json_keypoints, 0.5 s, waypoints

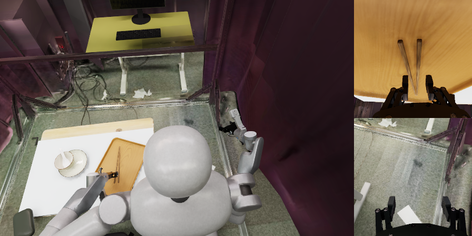R 462 -329 162, 77 22 -60, 27 -96 -1, 69. L 276 377 49, 45 -11 -88, 10 99 -7, 25. Camera -161 12 1260, 54 -4 -84, -11 -99 -2
{"right": {"points": [369.7, -356.1, 234.4, 449.7, -286.4, 162.7, 473.9, -372.4, 161.8]}, "left": {"points": [221.9, 390.6, 155.6, 278.6, 400.0, 47.8, 274.0, 354.9, 51.1]}}

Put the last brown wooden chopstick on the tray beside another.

{"left": {"points": [186.5, 391.0, 221.2, 245.5, 423.3, 112.2, 237.7, 334.5, 118.3]}}
